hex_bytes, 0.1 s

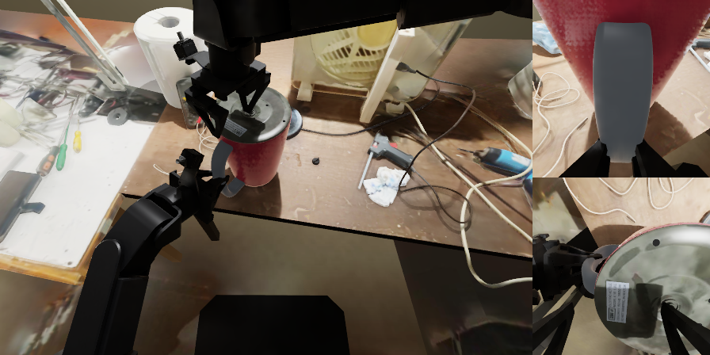R -60 307 304, -8 99 -11, 56 14 82, 84. L -94 428 254, 52 42 75, 82 0 -57, 18. Base. Camera 534, 0 86 51, 100 0 0

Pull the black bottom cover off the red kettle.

80581E8087F87F880526B800800800800800800FFF800800800
